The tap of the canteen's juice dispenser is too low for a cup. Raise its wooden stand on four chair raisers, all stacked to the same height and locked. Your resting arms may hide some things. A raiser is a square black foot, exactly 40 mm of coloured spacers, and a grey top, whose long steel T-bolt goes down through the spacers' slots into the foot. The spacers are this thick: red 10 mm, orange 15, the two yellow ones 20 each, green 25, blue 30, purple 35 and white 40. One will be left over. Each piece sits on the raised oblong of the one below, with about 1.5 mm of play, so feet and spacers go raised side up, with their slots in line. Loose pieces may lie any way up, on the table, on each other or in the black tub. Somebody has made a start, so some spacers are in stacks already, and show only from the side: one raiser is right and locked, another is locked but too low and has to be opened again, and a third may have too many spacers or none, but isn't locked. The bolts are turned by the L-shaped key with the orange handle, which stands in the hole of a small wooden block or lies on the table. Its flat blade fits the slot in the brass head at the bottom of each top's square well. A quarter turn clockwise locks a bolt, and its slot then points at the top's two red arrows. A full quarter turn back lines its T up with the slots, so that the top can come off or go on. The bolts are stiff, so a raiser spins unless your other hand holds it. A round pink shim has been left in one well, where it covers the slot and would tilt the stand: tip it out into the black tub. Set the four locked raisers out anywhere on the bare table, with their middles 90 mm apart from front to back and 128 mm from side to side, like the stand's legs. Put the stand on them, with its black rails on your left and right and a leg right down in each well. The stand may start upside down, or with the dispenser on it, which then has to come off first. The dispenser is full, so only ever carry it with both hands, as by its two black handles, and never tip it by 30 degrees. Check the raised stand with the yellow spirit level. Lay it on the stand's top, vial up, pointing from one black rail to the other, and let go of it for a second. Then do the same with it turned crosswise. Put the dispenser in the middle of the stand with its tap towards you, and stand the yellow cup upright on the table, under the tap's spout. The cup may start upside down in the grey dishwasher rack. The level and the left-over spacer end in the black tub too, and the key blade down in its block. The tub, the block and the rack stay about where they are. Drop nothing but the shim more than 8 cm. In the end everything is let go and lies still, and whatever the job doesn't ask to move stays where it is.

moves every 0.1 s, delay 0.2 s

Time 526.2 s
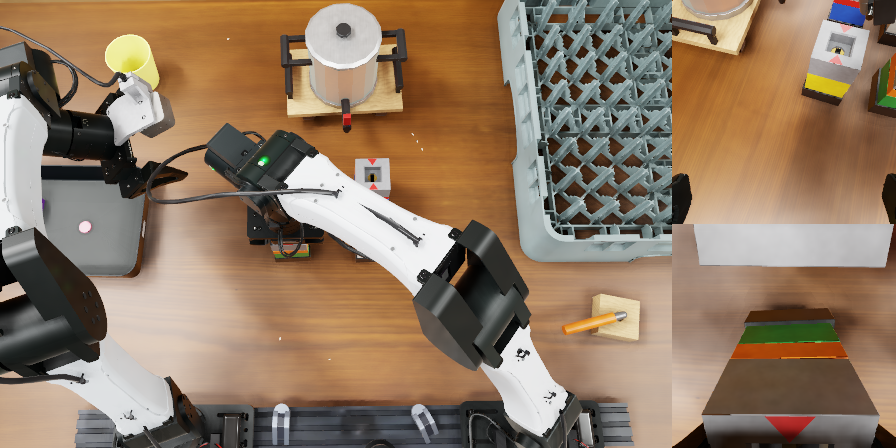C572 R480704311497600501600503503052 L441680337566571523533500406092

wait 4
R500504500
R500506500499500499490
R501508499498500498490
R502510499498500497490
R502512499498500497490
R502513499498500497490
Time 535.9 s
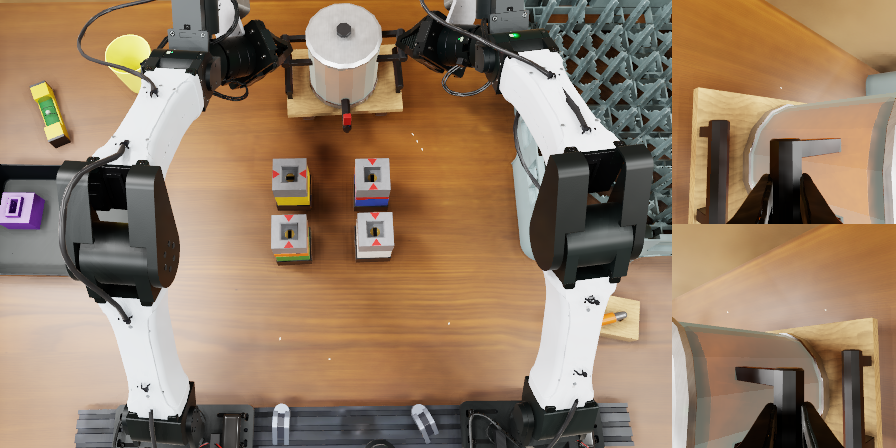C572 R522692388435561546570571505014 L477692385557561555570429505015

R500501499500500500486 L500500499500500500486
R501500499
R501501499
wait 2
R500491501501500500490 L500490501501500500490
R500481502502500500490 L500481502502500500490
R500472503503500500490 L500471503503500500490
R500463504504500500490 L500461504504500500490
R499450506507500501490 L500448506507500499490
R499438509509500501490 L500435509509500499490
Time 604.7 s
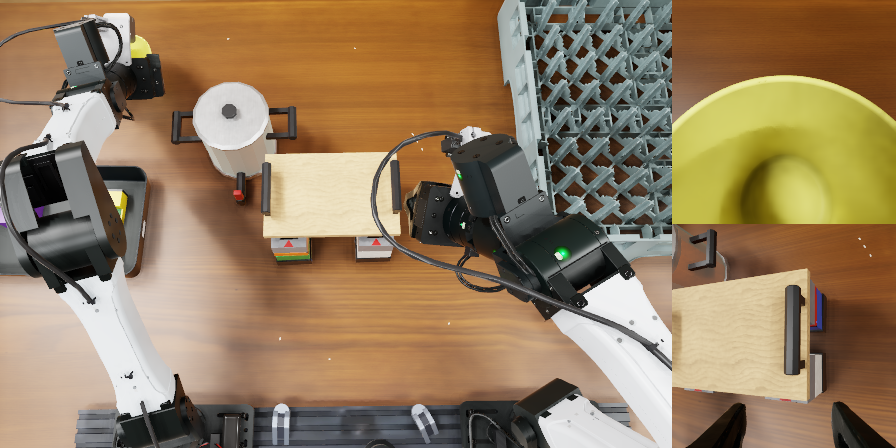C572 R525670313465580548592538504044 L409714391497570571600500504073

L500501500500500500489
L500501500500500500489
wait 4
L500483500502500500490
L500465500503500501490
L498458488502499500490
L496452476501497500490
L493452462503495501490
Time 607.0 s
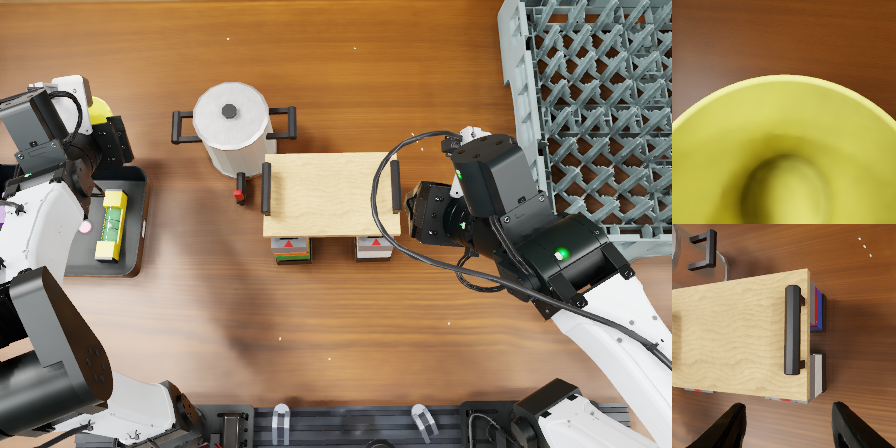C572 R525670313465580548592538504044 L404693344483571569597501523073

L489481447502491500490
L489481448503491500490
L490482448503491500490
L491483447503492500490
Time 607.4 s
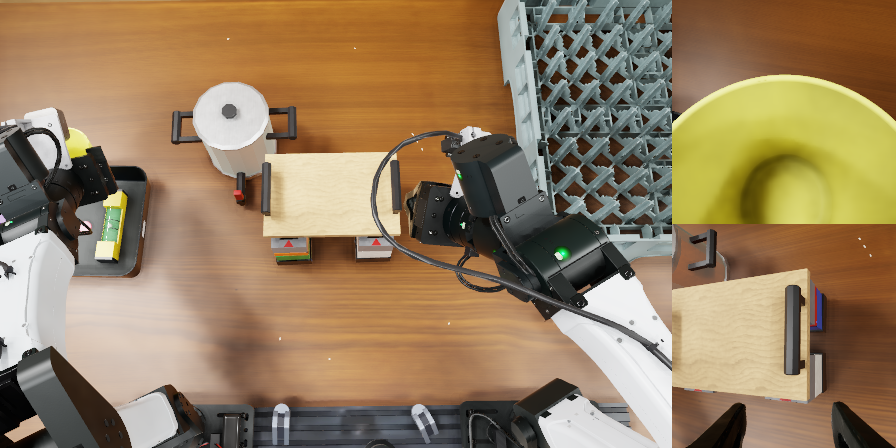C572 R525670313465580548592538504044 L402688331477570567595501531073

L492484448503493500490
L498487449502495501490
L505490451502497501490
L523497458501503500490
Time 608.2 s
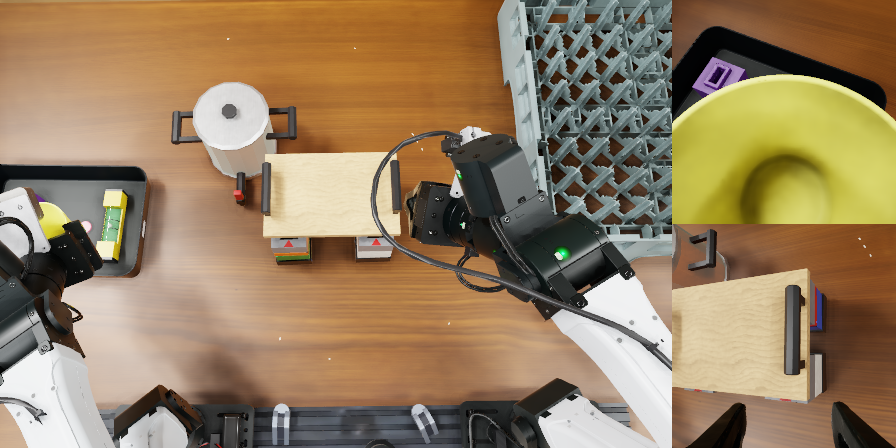C572 R525670313465580548592538504044 L406681302471570565592501539073

L513509493
L504507494
L504507494
L504507494
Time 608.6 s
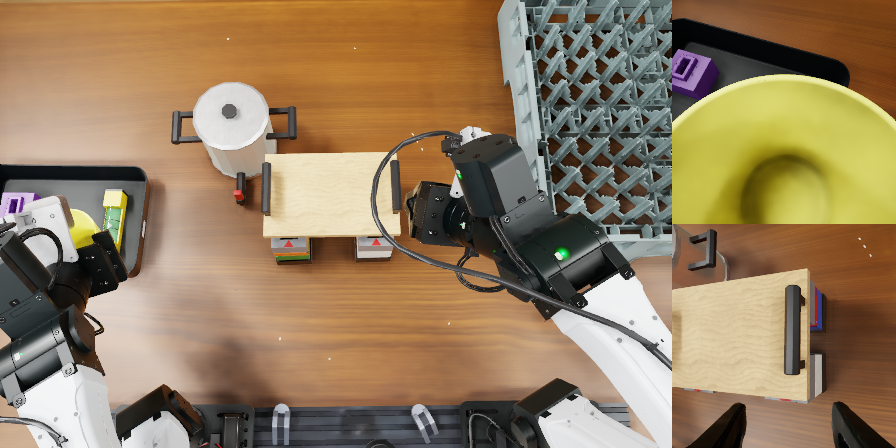C572 R525670313465580548592538504044 L412682302476571566594501533073

L504507494
L503505496
L501502498
hold
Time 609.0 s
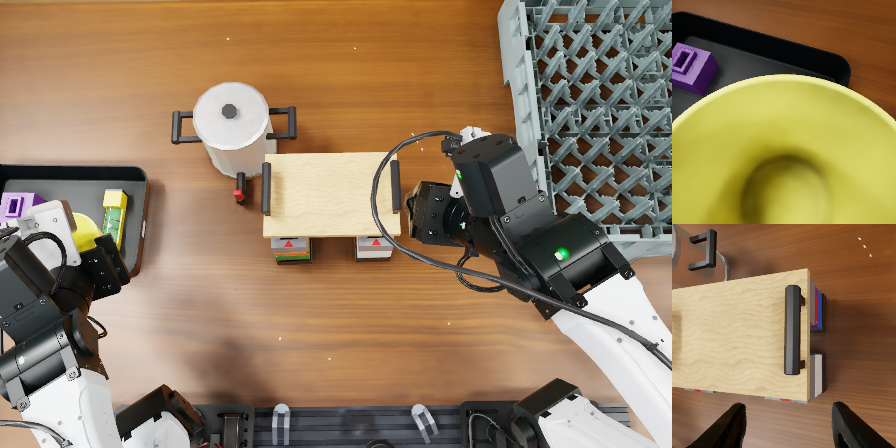C572 R525670313465580548592538504044 L413683301476571566594501534073

hold
hold
L524504497501506500490
L547507495502512501490
L557507493502514500490
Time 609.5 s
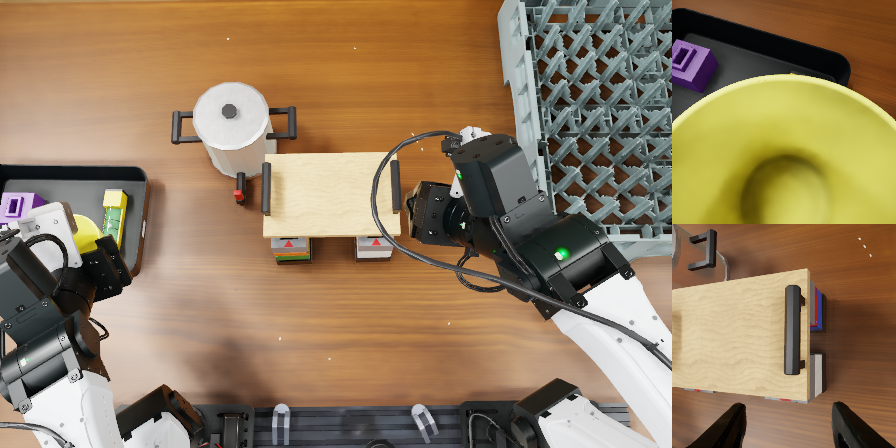C572 R525670313465580548592538504044 L415684300477571567595500532073

L550506493502511500490
L544507493500507499490
L542511491498506499490
L539511491498504500490
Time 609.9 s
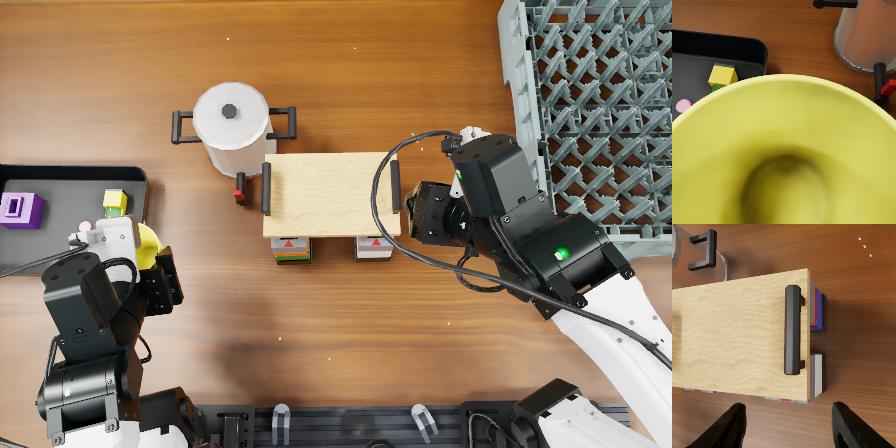C572 R525670313465580548592538504044 L437686298493569572599500510073

L537510491498502501490
L534510491498500502490
L532510492498498502490
L531510494499497502490
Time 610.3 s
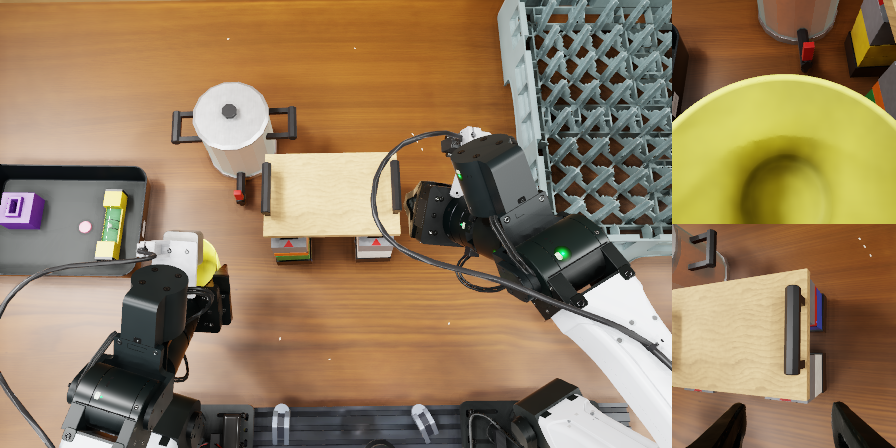C572 R525670313465580548592538504044 L457690294506572569600499492073

L531509496501497502490
L532506498503497501490
L535504499504498500490
L537503500504498500490
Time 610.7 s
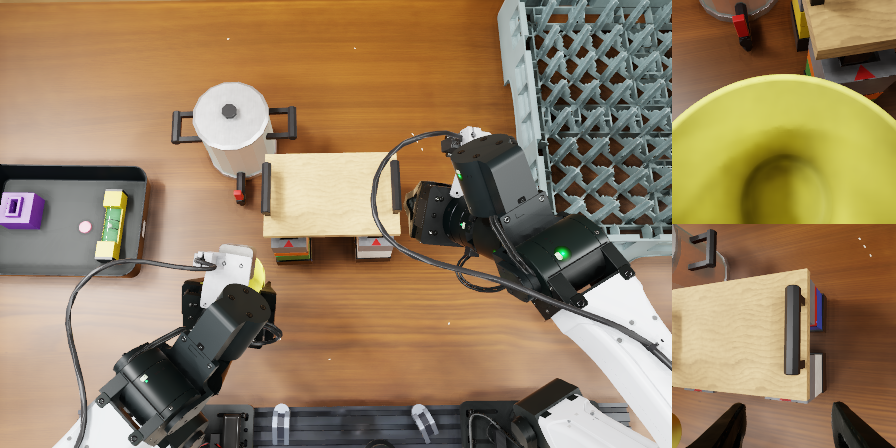C572 R525670313465580548592538504044 L471695290508575566599502485073

L539500501504499499490
L541499503505500498490
L544497506505501496490
L538504512505501497490
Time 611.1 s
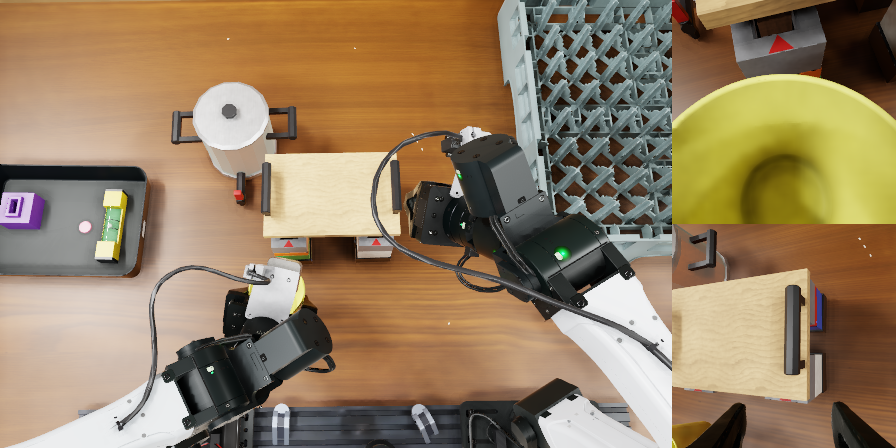C572 R525670313465580548592538504044 L483701288509576564598506480073

L532509517504501498490
L522514523
L515517527
L509516526502501502490
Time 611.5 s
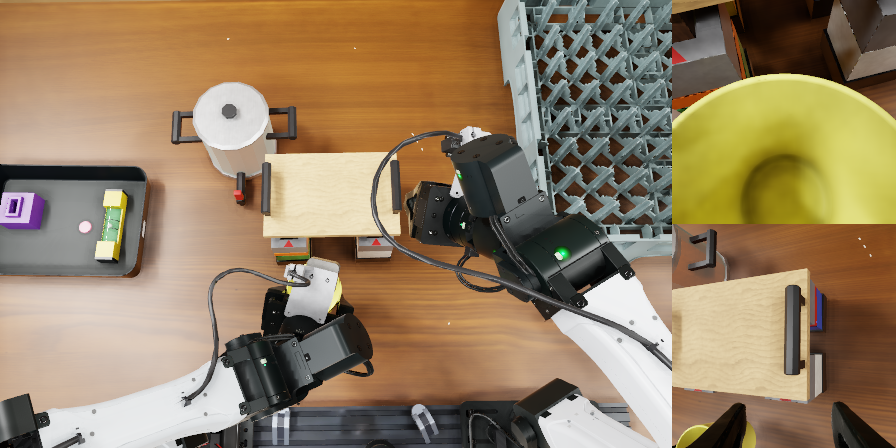C572 R525670313465580548592538504044 L494706293513573567598501480073

L506516522501502502490
L506509517501503501490
L505504513501503500490
L503502508501503501490
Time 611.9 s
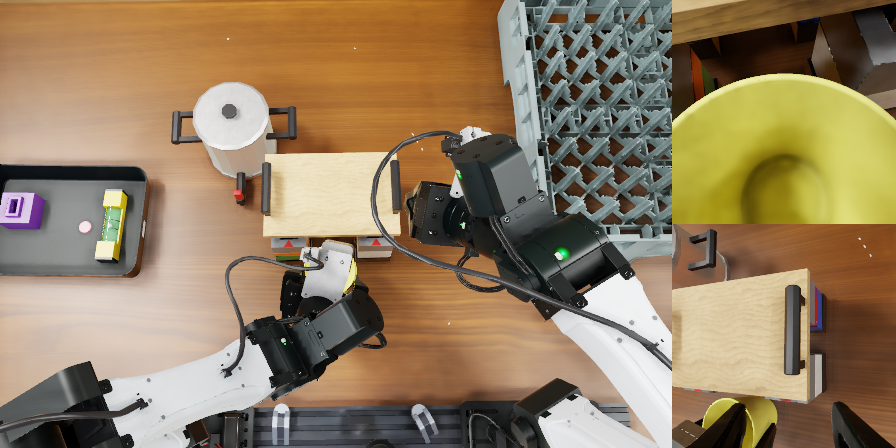C572 R525670313465580548592538504044 L497709300515571568598498480073

L501502505501502502490
L499504503500502503490
L498503504
L498503504
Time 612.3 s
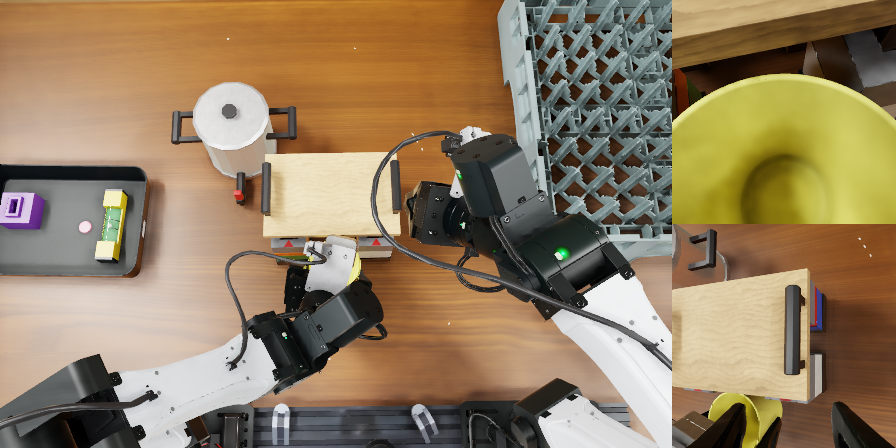C572 R525670313465580548592538504044 L498709300517571568598498478073

L498503504
L498502503
L499501501
hold
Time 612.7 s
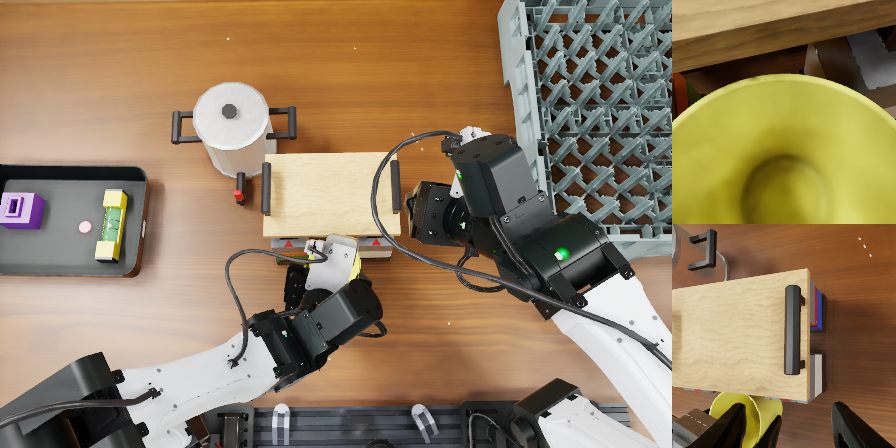C572 R525670313465580548592538504044 L498710301517571568597499477073

hold
hold
L498511497500499501490
L497522494499499502490
L496520494
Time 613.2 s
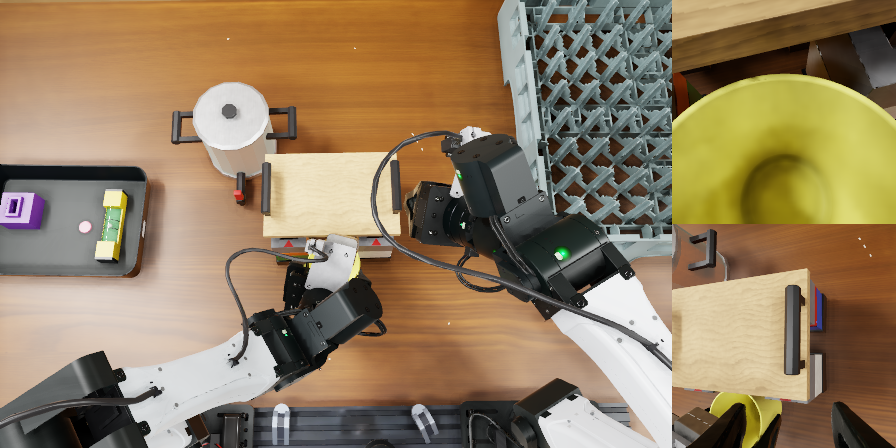C572 R525670313465580548592538504044 L498712301517571568597500477073

L498510498500499500490
L501502499
L501502498500499499490
L501502498
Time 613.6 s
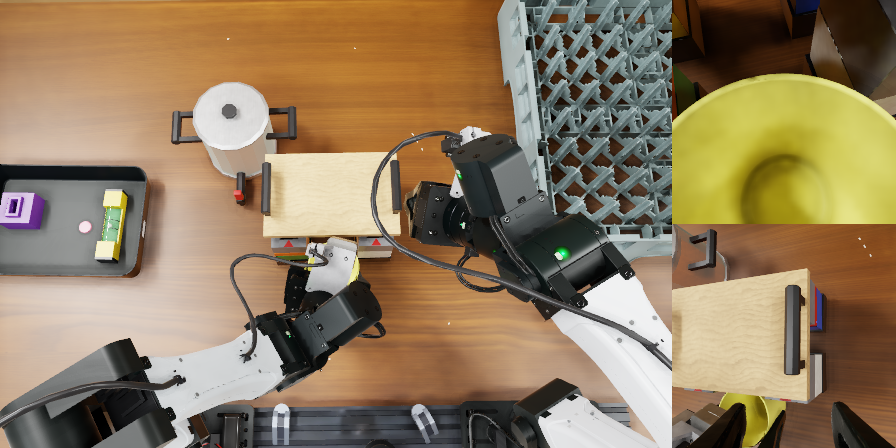C572 R525670313465580548592538504044 L497714301516571569597500477073

L501502498
L500502498
L500502497
L500502497
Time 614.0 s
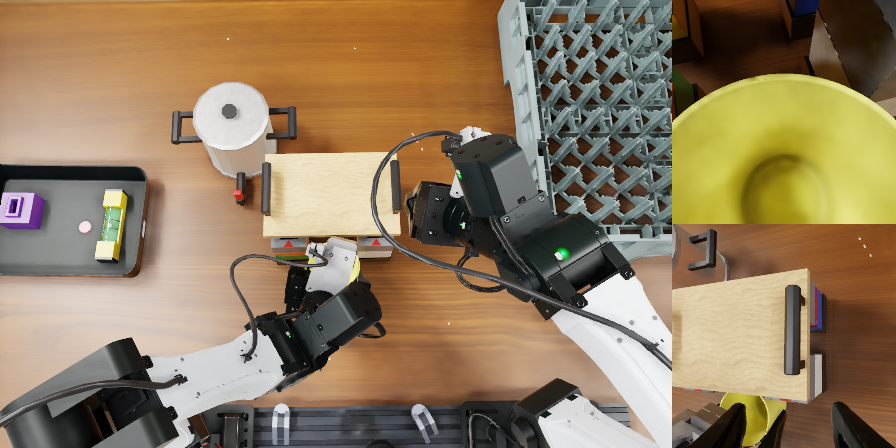C572 R525670313465580548592538504044 L497714301516571569597500477073

L500502498
L500502498
L500502498
L500502498
L500501498
L500502498
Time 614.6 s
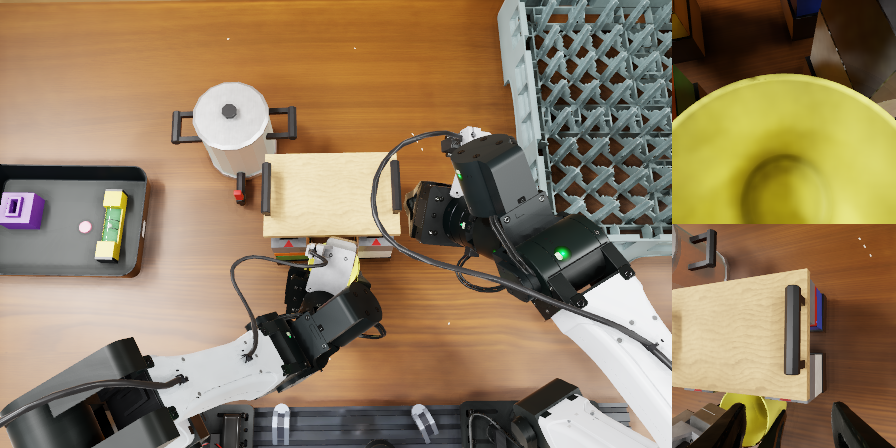C572 R525670313465580548592538504044 L497714301516571569598500478073

L501501498
L500501498
L501501498
L501501498
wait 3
R497472508502500502500 L500501499500501500521
R495444515504501503500 L500501500500501500520
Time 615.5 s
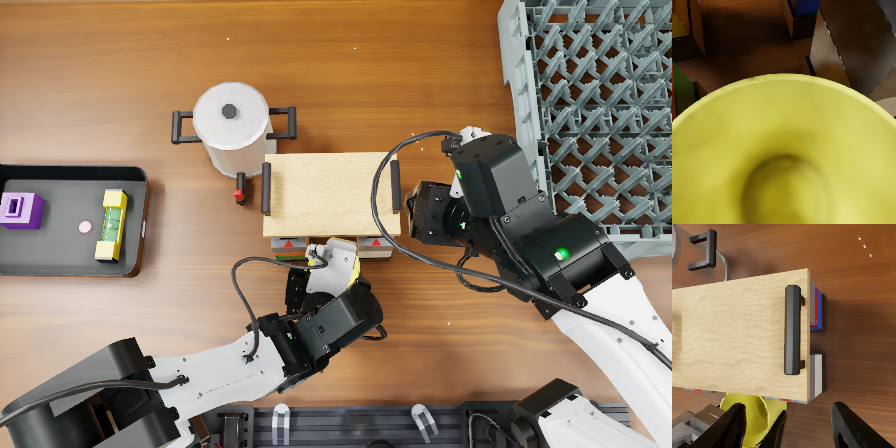C572 R525670313465580548592538504044 L498714301515570569598500478073

R487432531502499508500 L500500501500500500514
R483437541498496513500 L500496503
R473471549489491519500 L502487500503499497500
R461495552485485525500 L505477496504500495500
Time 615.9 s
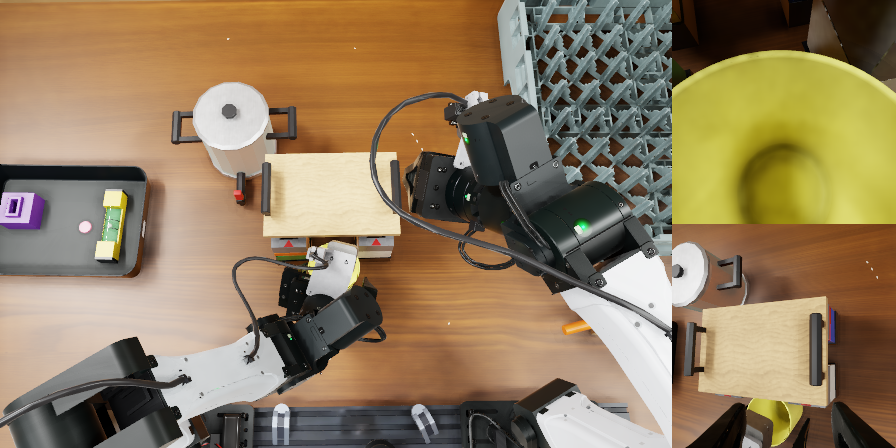C572 R523653321462579548591542503044 L497716300516572567597500477092

R450502551485480530500 L506467490505501494500
R445496549487478534500 L506461487505500492500
R443488546488477536500 L502460483505498493500
R445485543487478537500 L500458482504496494500
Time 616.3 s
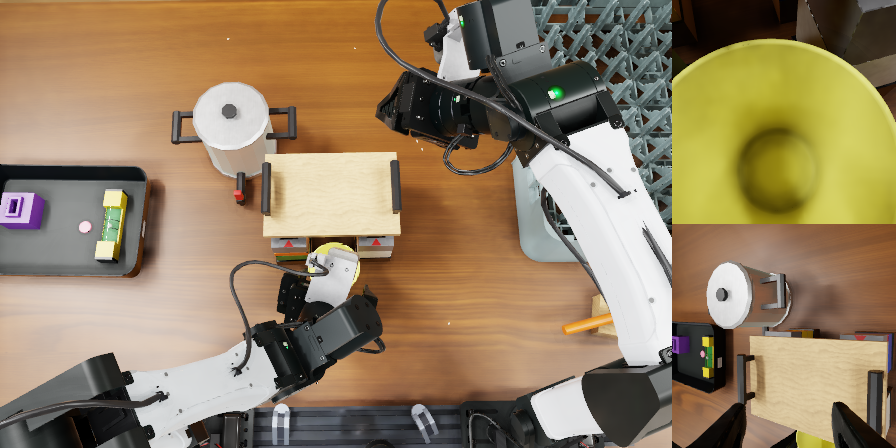C572 R508656343435572525575566503044 L497710293519573566596500473092

R452505532483480535500 L497466488504494496500
R459525522479481533500 L497474496504492496500
R475545504483487524500 L499452507506492491460
R489555491489492516500 L505423515508492485460
